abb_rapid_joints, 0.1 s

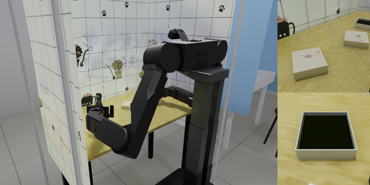R joints -3 10 1 -91 -12 18 31, 476 -187 40, 84 30 -45, 34 -94 0, 99. L joints -13 -39 9 95 36 -45 -5, 360 298 126, 74 -65 -17, -66 -75 0, 99. Camera -562 792 598, 72 -60 -34, -64 -77 0
T_ROB_R: MoveAbsJ [-3.0,10.4,0.9,-91.2,-12.0,18.4,31.3], vmax, fine, tool0;
T_ROB_R: g_MoveTo 99.2;
T_ROB_L: MoveAbsJ [-13.2,-39.3,8.8,95.2,36.3,-45.4,-4.7], vmax, fine, tool0;
T_ROB_L: g_MoveTo 99.1;

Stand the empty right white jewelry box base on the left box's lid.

T_ROB_R: MoveAbsJ [-6.7,10.0,2.0,-85.7,-11.3,18.7,29.6], vmax, fine, tool0;
T_ROB_R: g_MoveTo 100.0;
